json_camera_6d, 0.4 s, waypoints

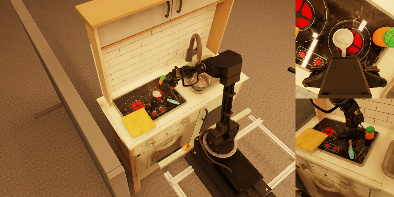R 75 -8 981, -20 49 85, 46 -72 52, 20. Camera 853, 0 -61 -79
{"arm": {"position": [0.075, -0.008, 0.981], "rotation": [-0.868, -0.489, 0.082, 0.455, -0.721, 0.523], "gripper": 0.020}}

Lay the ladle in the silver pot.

{"arm": {"position": [0.077, -0.007, 0.980], "rotation": [-0.870, -0.487, 0.081, 0.453, -0.722, 0.523], "gripper": 0.012}}
